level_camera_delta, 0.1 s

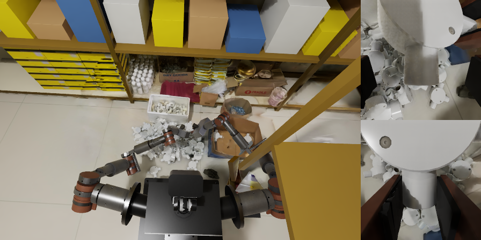R 123 1290 596, -48 86 17, 49 10 86, 24. L 51 1275 576, 40 85 35, 86 -23 -45, 72. Camera 1607, 2 88 47, 100 -2 0

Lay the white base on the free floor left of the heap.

R500500500500500500476 L500500500500500500493
